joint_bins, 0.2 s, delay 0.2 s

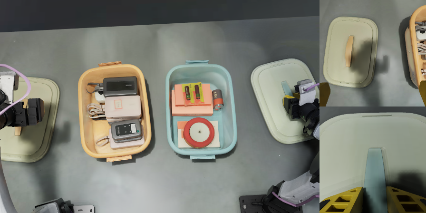R joints -33 101 39 13 -34 -32, 365 -471 30, 76 16 -63, 21 -98 0, 25. L joints 13 78 99 -82 5 12, 281 386 312, 49 2 -87, -1 -100 -3, 94. Camera -13 27 1118, 32 -2 -95, -6 -100 0

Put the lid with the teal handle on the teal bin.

130 103 139 95 128 130 0 128 128 128 128 128 128 255
